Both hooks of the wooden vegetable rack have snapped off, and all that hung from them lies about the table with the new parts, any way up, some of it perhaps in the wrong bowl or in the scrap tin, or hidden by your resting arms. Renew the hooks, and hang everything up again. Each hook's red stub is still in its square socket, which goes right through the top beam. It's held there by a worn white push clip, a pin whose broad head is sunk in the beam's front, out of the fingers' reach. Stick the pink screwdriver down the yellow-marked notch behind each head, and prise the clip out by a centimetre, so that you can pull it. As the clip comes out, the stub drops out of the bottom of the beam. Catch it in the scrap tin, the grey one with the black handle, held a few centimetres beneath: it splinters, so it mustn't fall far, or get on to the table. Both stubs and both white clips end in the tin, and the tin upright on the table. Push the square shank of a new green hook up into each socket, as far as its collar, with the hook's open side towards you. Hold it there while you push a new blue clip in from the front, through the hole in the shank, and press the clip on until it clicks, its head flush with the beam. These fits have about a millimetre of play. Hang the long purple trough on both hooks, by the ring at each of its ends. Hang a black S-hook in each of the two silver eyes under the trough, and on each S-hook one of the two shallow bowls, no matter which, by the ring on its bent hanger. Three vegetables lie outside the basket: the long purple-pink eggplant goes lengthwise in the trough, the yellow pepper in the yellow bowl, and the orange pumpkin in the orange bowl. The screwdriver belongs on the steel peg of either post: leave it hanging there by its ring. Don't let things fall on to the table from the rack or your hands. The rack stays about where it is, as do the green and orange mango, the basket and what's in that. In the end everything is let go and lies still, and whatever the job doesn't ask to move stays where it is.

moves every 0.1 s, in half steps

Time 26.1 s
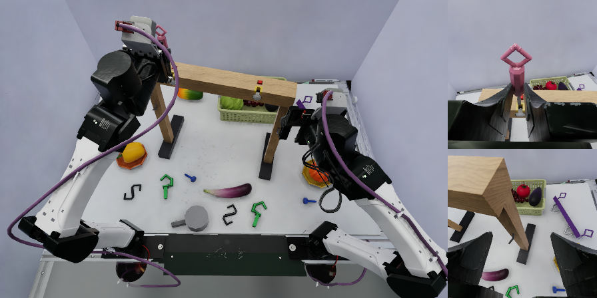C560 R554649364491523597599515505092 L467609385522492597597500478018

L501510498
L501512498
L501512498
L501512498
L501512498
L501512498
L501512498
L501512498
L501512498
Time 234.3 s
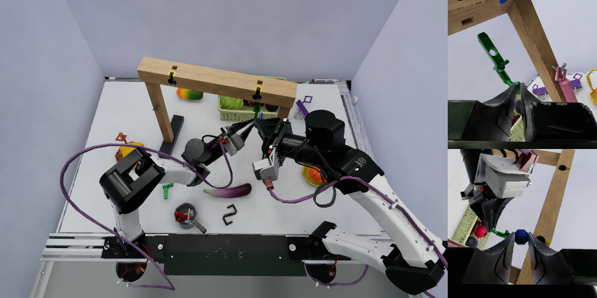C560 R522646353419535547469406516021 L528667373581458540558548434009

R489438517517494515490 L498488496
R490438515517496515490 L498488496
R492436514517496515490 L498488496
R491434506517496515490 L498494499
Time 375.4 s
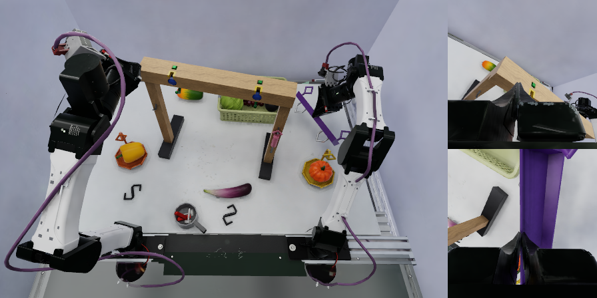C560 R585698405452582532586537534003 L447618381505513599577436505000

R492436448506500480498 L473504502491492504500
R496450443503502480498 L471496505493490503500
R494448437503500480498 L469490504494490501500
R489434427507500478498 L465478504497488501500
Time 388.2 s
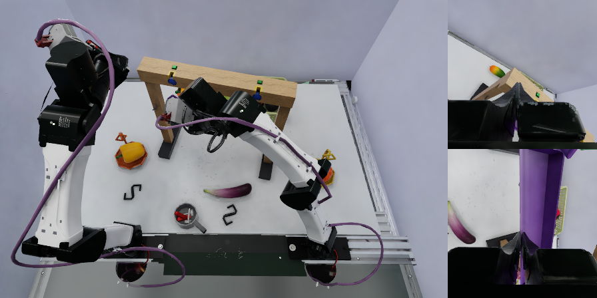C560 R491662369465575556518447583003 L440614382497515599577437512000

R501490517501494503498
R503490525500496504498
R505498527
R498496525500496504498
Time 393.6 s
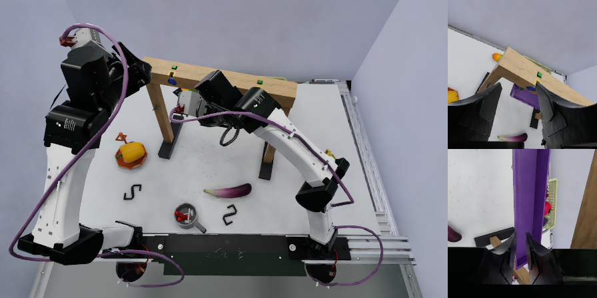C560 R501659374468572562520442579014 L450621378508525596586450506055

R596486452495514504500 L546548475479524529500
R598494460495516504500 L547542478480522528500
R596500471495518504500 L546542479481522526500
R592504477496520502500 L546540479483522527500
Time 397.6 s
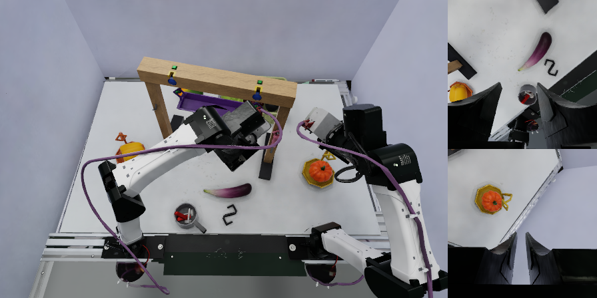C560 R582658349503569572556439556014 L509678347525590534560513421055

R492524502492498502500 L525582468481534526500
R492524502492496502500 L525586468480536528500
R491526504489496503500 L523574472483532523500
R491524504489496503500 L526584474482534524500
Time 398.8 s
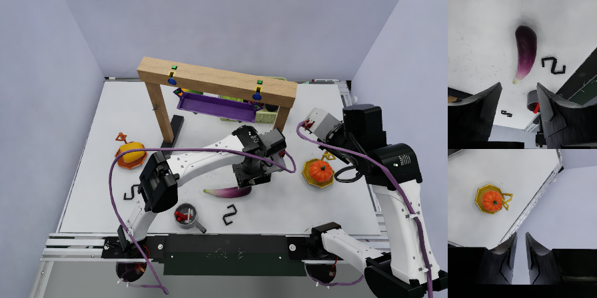C560 R582658349503570572556440557014 L518710343508599508521506402055

R489524503492496502500 L500566481483522515500
R491524504492496502500 L495558482486516515500
R491524504492496502500 L490550482487510513500
R491524504492498502500 L487544480490506512500
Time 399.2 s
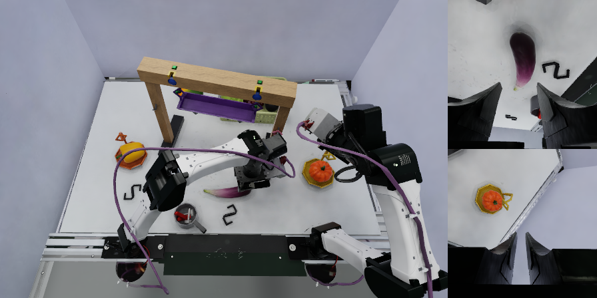C560 R582658349503570572556440557014 L519717343505600504515503401055

R489524503492496502500 L488540481491504511500
R489522503492496502500 L486538482491504511500
R491524504492498502500 L486538482490504512500
R491522504492498502500 L486536482490504512500
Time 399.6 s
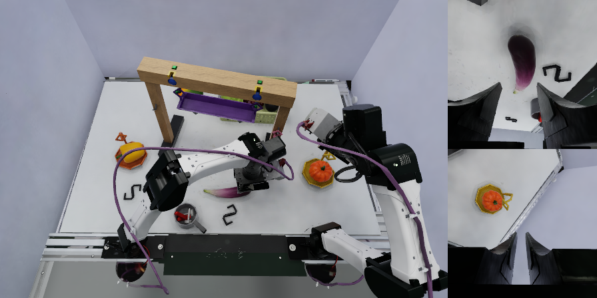C560 R582658349503570572556440557014 L519720343505600504514503401055

R491522504492498502500 L486536482490502512500
R491524504492498502500 L486530482490502512500
R491522504492498502500 L486524482491502511500
R491522504492498502500 L486520482491502511500
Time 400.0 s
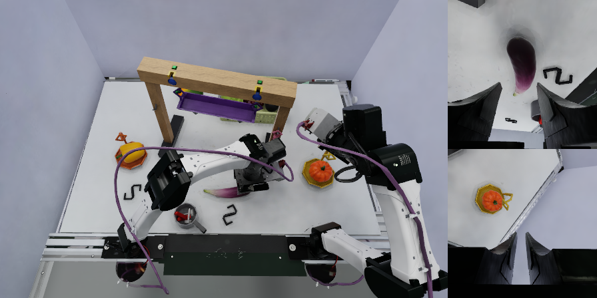C560 R582658349503570572556440557014 L519722343504600503514503401055

R491522504492498502500 L486518482491502511500
R491522504492498502500 L484516480491502511500
R492522502492498502500 L484516480491502511500
R492520502493498503500 L484516480491502511500
R492518502493498503500 L484516480491502511500
R492518502493498503500 L484516480491502511500
R492518502493498503500 L486516482491502511500
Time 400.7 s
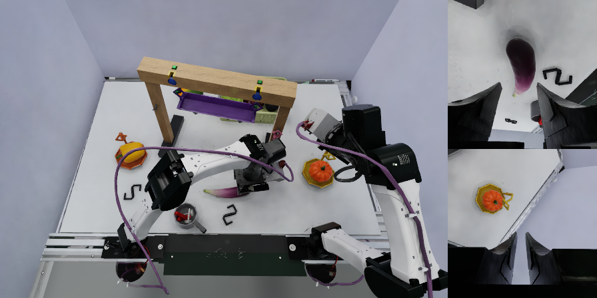C560 R582659349503570571556440557014 L519723343503600502514502401055

R492518502493498503500 L487512483492502509500
R492518502493498503500 L490506486494502506500
R492518502493498503500 L492500490
R492518502493498503500 L494498491
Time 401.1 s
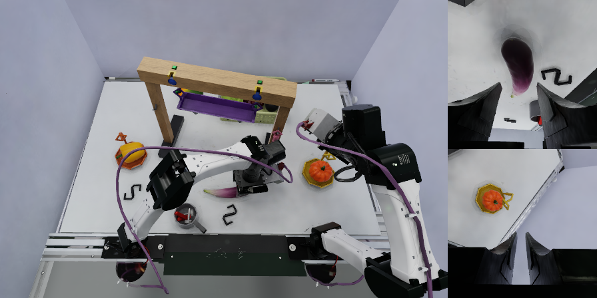C560 R582659349503570571556440557014 L518725342501600500514500401055

R492518502493498503500 L495496492
R492518502493498503500 L495496492
R492518502493498503500 L495496492
R492518502493498503500 L495496492
R492514502493498503500 L495496492
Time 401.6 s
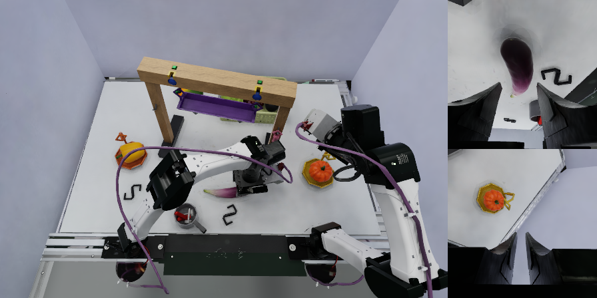C560 R582660349502571570556441558014 L518725342501600500514500401055

R494508501 L496496495
R497504501 L496494495
L497494493
L497494493
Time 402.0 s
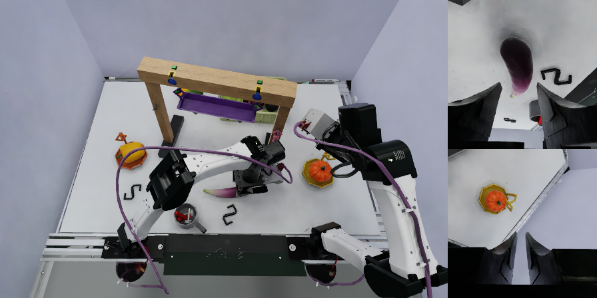C560 R581661350502573569555442560014 L518725342501600500514500401055

L496494495
L496494495
L500508496
L503520495500500500500
L506528494
L509524496
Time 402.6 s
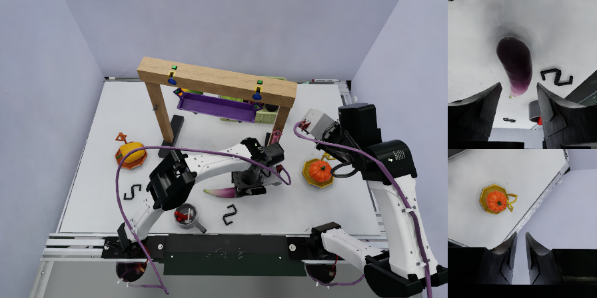C560 R581661350501573568555443560014 L516727341499600499514499401055

L511520497
L510518499
L507520497
L508520498
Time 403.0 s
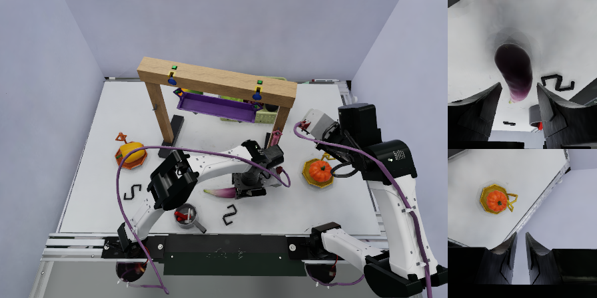C560 R581661350501573568556443560014 L517730341500600499513499401055

L507520497
L507522497500498500500
L507516497
L507510497
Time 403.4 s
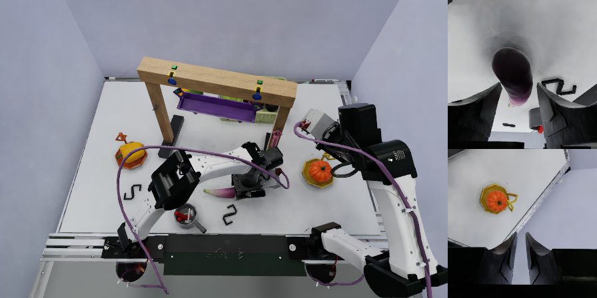C560 R581661350501573568556443560014 L516733341499600499513499401055

L507504497
L508500498
L506500499
L507500497
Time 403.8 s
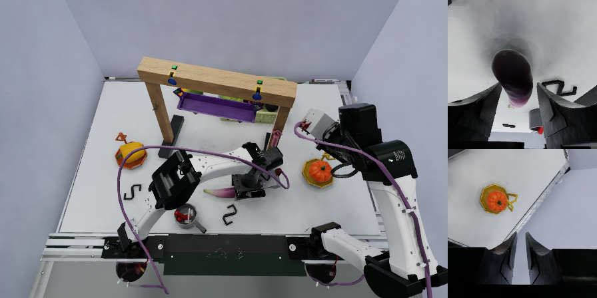C560 R581661350501573568556443560014 L517733341499600499513499401055

L507500497
L507500497
L507500497
L506500499
L507500497
L507500497
L506500499
L507500497
L506500499
L506500499
L507500497
L507500497
L506500499
L506500499
L507500497
L507500497501498498460
L507500497501498498460
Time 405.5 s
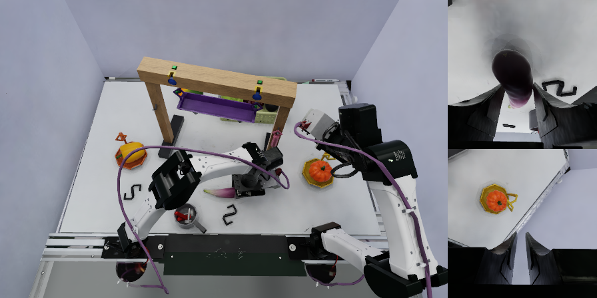C560 R581661350501573568556443560014 L517733341499600499513499401042

L507500497501498498460
L506500499501498498462
L504500498501498498463
L504500498501498498463
L499470497500500500490
L492438497
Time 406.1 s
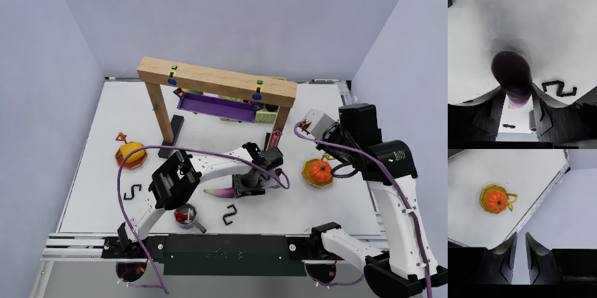C560 R581661350501573568556443560014 L517733341499600499513499401039

L499422502
L507410504504500493490
L508426505504500493490
L501446503503500495490
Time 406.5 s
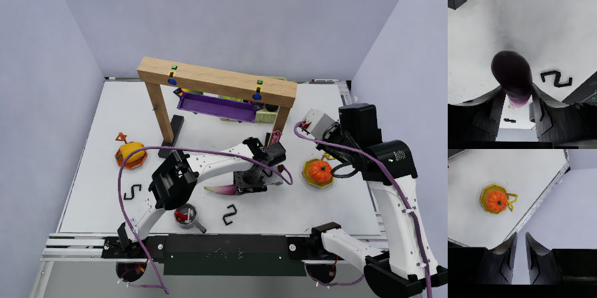C560 R581661350501573568556443560014 L517727341499600499513499401039

L496462500
L500470500502500497490
L500476500
L499482502
L499484502502500497490
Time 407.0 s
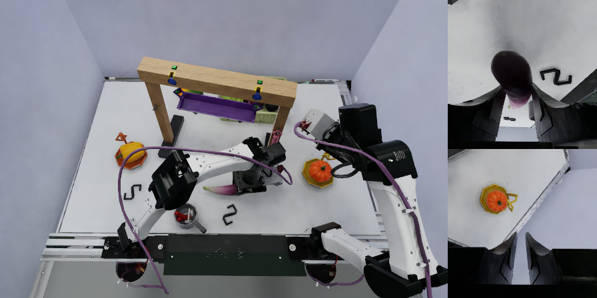C560 R581661350501573568556443560014 L517727341498600498513498401039

L500482500
L502480501
L502480501
L502480501
L502480501
L502480501
L502480501
L502480501
L502482501
L502482501
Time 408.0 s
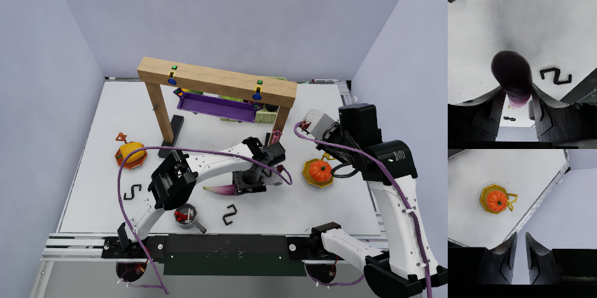C560 R581661350501573568556443560014 L517726341498600498513498401039

L502486501
L499488502
L500488500
L500488500
L500488500
L500488500
L499488502
L500490500
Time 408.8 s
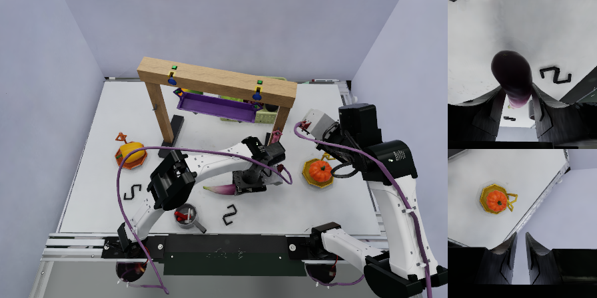C560 R581661350501573568556443560014 L517725341499600499513499401038

L500494500
L499498502
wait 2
L505486492503486495490
L511472483505472489490
L513452475507458481490
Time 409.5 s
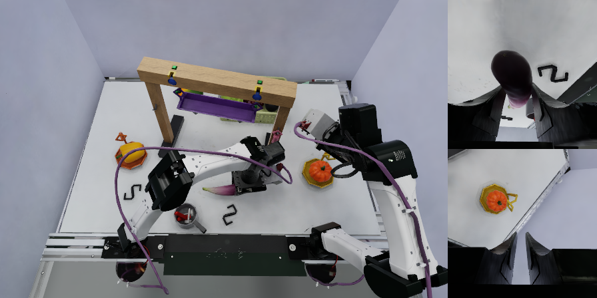C560 R581661350501573568556443560014 L516723339501600499519499402038

L519436474509450475490
L518430478510446473490
L520432484508446472490
L518440490507444474490
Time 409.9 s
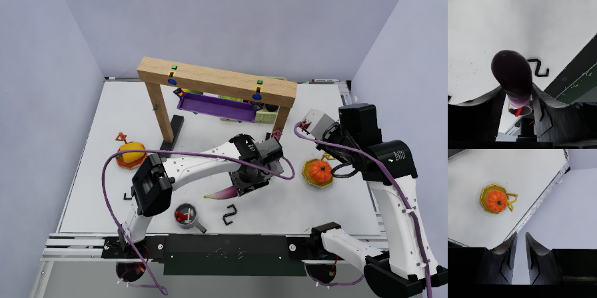C560 R581661350501573568556443560014 L518711335513599505539499408038

L517444496507444474490
L518446502507444474490
L519444507507444474490
L520444513506444471490
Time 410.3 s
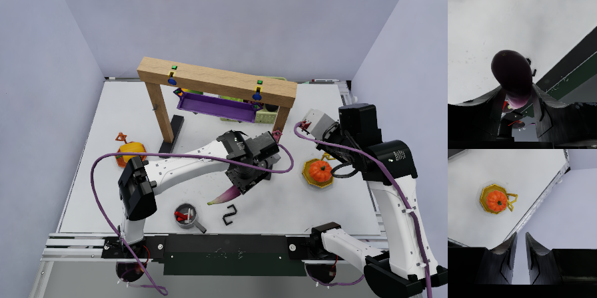C560 R581661350501573568556443560014 L518702334523597511560495420038

L522446518506444471490
L523448524507444469490
L521448527507444469490
L518450535506444468490
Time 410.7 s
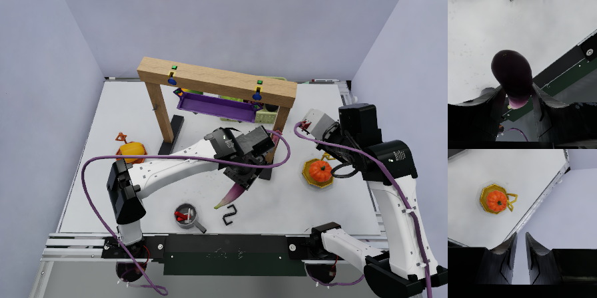C560 R581661350501573569556443560014 L519693335532593519575488435038

L516450538507444467490
L511452542505444465490
L506454546506444464490
L502454553506442464490
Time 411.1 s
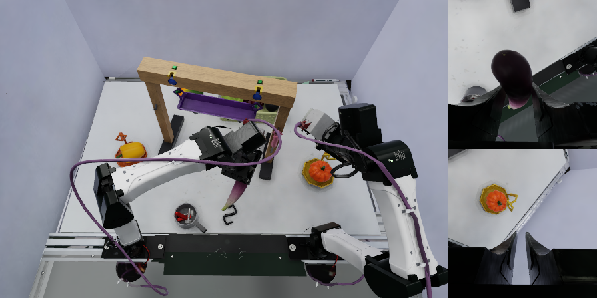C560 R581661350501573569556443560014 L518687336539588528585477453038

L500454557507444462490
L497454557506444461490
L494456558506444461490
L492456559507444459490
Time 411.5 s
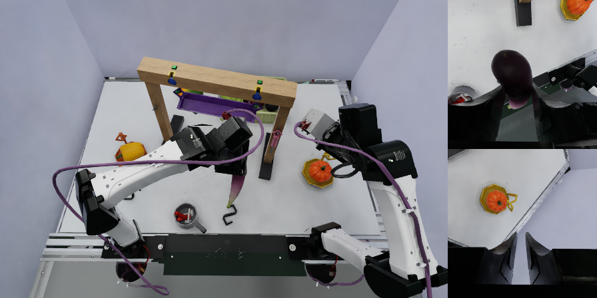C560 R581661350501573569556443560014 L514681340544581538589464473038

L491456560507444459490
L490456562507446459490
L488452564508446458490
L487454565509446459490
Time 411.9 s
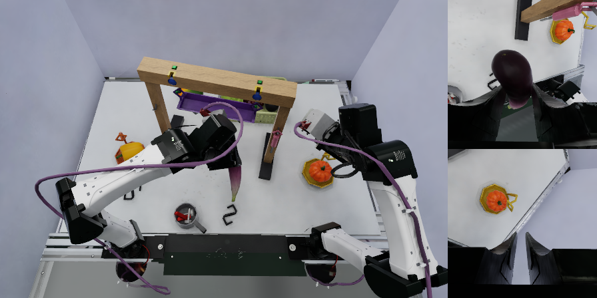C560 R581661350501573569556443560014 L510676344547574548586450492038

L484454563509446459490
L483452565509444459490
L482452567508444458490
L480452565508444458490
